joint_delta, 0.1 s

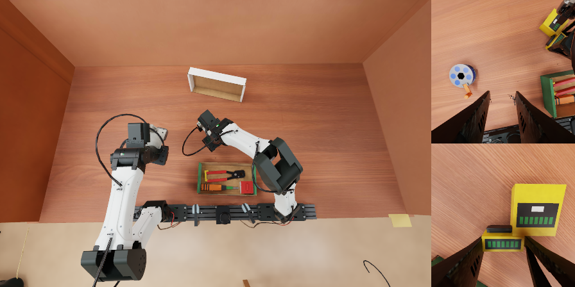R joints 42 118 80 -40 1 1, 320 30 20, 16 12 -98, 64 -77 1, 61. L joints 0 64 53 -60 5 15, 234 240 150, 33 -8 -94, -25 -97 -1, 41. Camera 39 25 878, 30 0 -95, -1 -100 0

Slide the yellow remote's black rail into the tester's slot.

R486500503495493487499 L500500500500500500499
